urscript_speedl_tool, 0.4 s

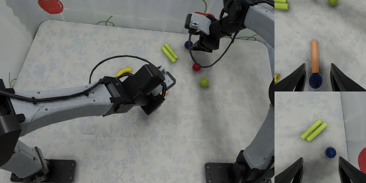R 205 583 459, -47 84 27, 19 -20 96, 60. L 60 615 252, 48 81 33, 59 -2 -81, 43. Camera 696, -1 92 40, 100 1 0

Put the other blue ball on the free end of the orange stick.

speedl(in_tool([-0.010, 0.068, 0.062, -0.07, -0.09, 0.57]), a=5) # right
rq_move(100) # right
speedl(in_tool([0.000, 0.002, -0.001, 0.00, 0.00, 0.01]), a=5) # left
rq_move(147) # left
